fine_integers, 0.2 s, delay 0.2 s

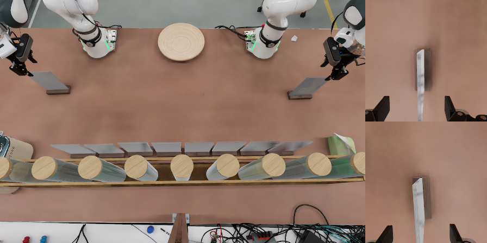R 298 -715 233, 0 2 -100, 100 2 0, 75. L 316 699 237, 0 -2 -100, -100 -3 0, 74. Camera 874 19 1046, -35 0 -94, -1 100 0
29827,-71509,23331,-21931,-22306,-277,7473,31566,69939,23659,22406,-21786,247,7437

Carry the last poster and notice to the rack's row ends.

29169,-71947,23696,-21959,-22398,-3,7508,31190,70573,23720,22503,-21985,-26,7427
